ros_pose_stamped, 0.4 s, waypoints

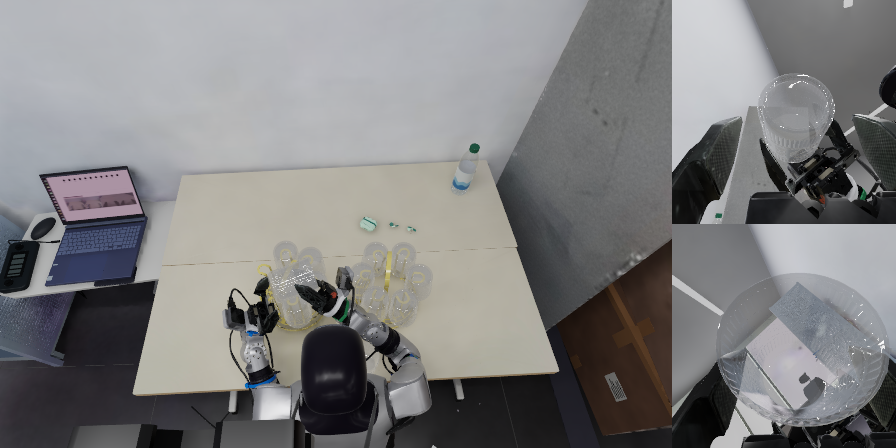R 238 80 357, 34 71 61, 76 18 -63, 75. L 220 144 322, 17 -41 89, -96 -28 6, 81. Camera -129 -6 1128, 55 -1 -83, -6 -100 -3
right_pose: {position: {x: 0.2384, y: 0.0801, z: 0.3568}, orientation: {x: -0.438, y: -0.046, z: -0.468, w: 0.766}}
right_gripper: {position: 0.0748}
left_pose: {position: {x: 0.2198, y: 0.1445, z: 0.3217}, orientation: {x: 0.199, y: -0.114, z: 0.773, w: 0.591}}
left_gripper: {position: 0.0814}

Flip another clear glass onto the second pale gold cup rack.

right_pose: {position: {x: 0.2385, y: 0.0801, z: 0.3566}, orientation: {x: -0.439, y: -0.046, z: -0.467, w: 0.766}}
right_gripper: {position: 0.0582}
left_pose: {position: {x: 0.2257, y: 0.1262, z: 0.3581}, orientation: {x: 0.199, y: -0.113, z: 0.771, w: 0.595}}
left_gripper: {position: 0.0818}
